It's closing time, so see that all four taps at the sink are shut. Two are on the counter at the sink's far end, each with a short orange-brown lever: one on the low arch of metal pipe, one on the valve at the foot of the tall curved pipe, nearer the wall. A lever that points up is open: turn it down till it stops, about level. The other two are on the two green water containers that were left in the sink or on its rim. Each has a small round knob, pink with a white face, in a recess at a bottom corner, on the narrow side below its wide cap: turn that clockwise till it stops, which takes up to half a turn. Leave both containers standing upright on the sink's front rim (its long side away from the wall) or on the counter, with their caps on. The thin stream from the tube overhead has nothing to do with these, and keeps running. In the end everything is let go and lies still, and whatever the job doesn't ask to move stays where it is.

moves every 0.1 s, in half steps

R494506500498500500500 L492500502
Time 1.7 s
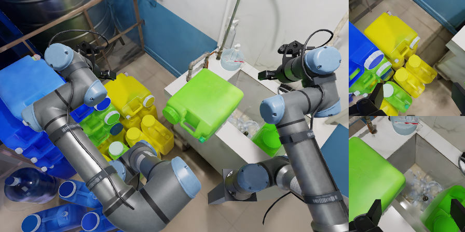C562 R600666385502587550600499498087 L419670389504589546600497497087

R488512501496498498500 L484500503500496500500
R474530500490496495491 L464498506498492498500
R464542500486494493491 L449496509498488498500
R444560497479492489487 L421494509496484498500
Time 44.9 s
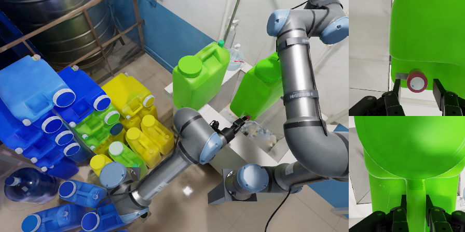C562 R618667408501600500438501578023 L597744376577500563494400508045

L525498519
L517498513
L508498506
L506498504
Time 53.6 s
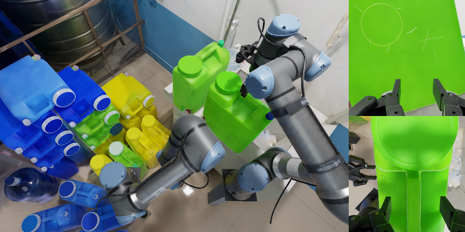C562 R574666369500600500574500568065 L554744340578500563560530426045

R498434500
R500454500
R500468502
R500486502
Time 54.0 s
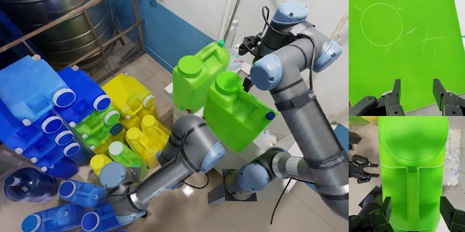C562 R574658369500600500574500568065 L554744340578500563560530426045

R500494500
hold
hold
hold
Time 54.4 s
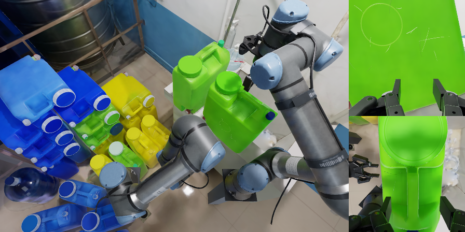C562 R574658369500600500574500568065 L554744340578500563560530426045

hold
hold
hold
hold
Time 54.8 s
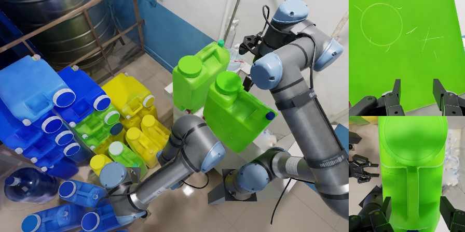C562 R574658369500600500574500568065 L554744340578500563560530426045

hold
hold
hold
hold
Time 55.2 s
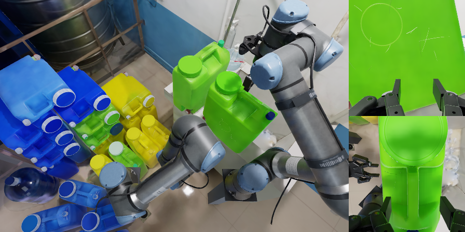C562 R574658369500600500574500568065 L554744340578500563560530426045

done
